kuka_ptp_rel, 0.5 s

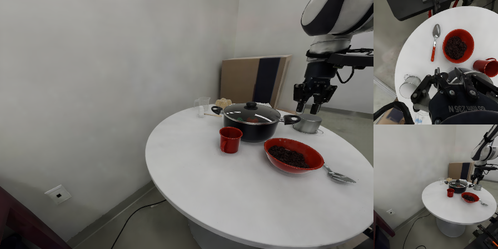R joints -8 15 -18 -123 11 127 -13, 474 -205 162, -13 17 -98, 35 93 11, 51. Camera 245 356 370, 82 -32 -47, -40 -92 -7

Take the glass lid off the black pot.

PTP_REL {A1 2.10, A2 2.57, A3 1.95, A4 6.55, A5 -1.79, A6 -0.34, A7 -0.87}
GRIP(57.0)
